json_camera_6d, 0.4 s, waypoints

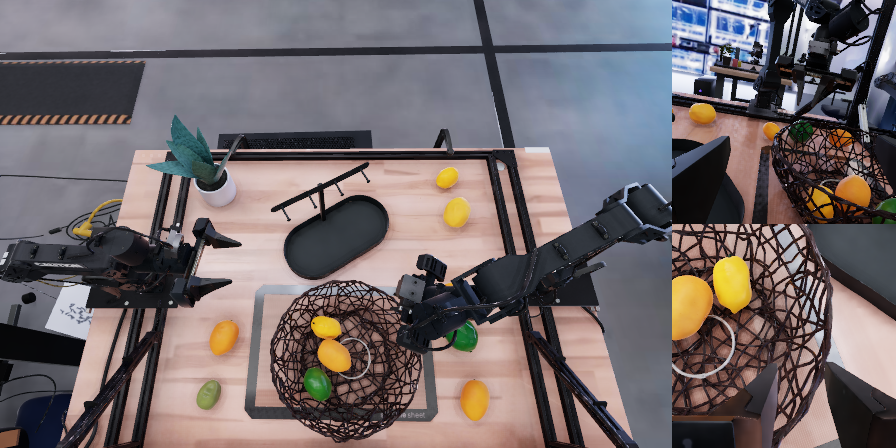R 125 159 753, -54 17 83, 33 -86 39, 24. L -208 77 741, 100 3 -8, -7 81 -58, 80. Camera 919, 0 -41 -91
{"right": {"position": [0.125, 0.159, 0.753], "rotation": [-0.777, -0.481, -0.406, 0.328, -0.860, 0.391], "gripper": 0.024}, "left": {"position": [-0.208, 0.077, 0.741], "rotation": [-0.042, -0.582, -0.812, -0.072, 0.813, -0.579], "gripper": 0.080}}

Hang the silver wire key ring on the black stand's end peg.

{"right": {"position": [0.086, 0.204, 0.751], "rotation": [-0.901, -0.393, -0.181, 0.315, -0.883, 0.348], "gripper": 0.024}, "left": {"position": [-0.208, 0.077, 0.741], "rotation": [-0.042, -0.582, -0.812, -0.071, 0.813, -0.579], "gripper": 0.080}}
